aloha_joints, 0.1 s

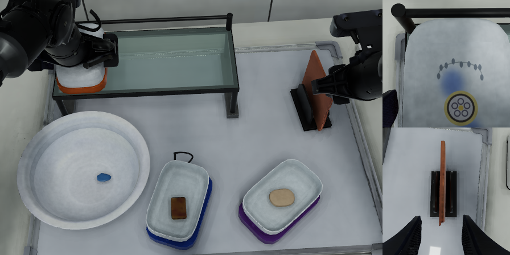R joints 12 96 -68 -4 36 5, 413 -242 163, 50 6 -86, 12 -99 0, 35. L joints -15 125 -105 9 49 -22, 524 183 120, 44 0 -90, 2 -100 1, 97. Camera 2 7 729, 52 -2 -85, -5 -100 -1
[-0.257, 2.186, -1.833, 0.165, 0.861, -0.381, 0.97, 0.214, 1.667, -1.178, -0.064, 0.634, 0.095, 0.35]

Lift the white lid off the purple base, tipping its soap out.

[-0.260, 2.163, -1.827, 0.157, 0.870, -0.368, 0.97, 0.214, 1.667, -1.178, -0.064, 0.634, 0.095, 0.36]
